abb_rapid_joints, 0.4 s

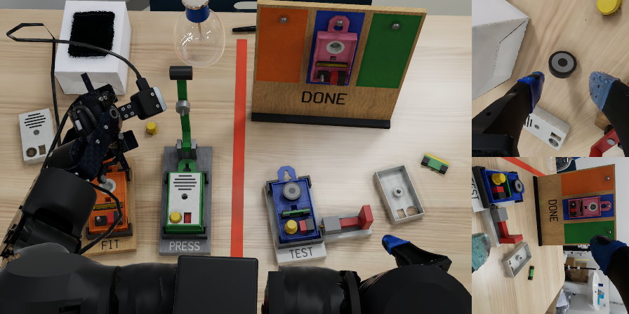R joints -78 48 10 110 -42 -35 20, 129 -192 186, 82 46 -34, 42 -10 90, 91. L joints -35 -19 31 47 18 -34 33, 409 214 52, 47 8 -88, -79 -42 -46, 42. Camera -99 -8 1012, 42 1 -91, 2 -100 0
T_ROB_R: MoveAbsJ [-78.1,47.6,9.7,110.0,-41.5,-34.6,19.8], vmax, fine, tool0;
T_ROB_R: g_MoveTo 91.4;
T_ROB_L: MoveAbsJ [-34.9,-19.1,30.9,47.5,18.2,-33.8,33.4], vmax, fine, tool0;
T_ROB_L: g_MoveTo 41.8;

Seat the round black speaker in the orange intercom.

T_ROB_L: MoveAbsJ [-39.5,-18.5,35.5,35.7,22.2,-32.2,22.4], vmax, fine, tool0;
T_ROB_L: g_MoveTo 41.0;
